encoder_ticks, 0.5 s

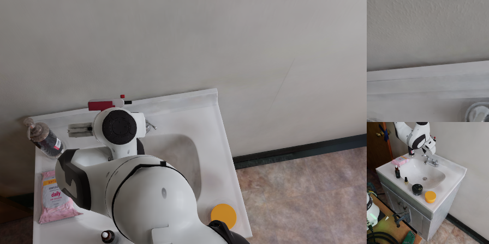R joints -54 20 55 -137 -3 178 46, 617 49 112, 47 25 -84, 1 -96 -28, 0. Camera 169 -103 949, 44 -9 -89, -22 -98 0
1432,2277,2677,495,2019,4075,2570,0

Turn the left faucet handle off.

1324,2262,2757,450,2026,4070,2532,0
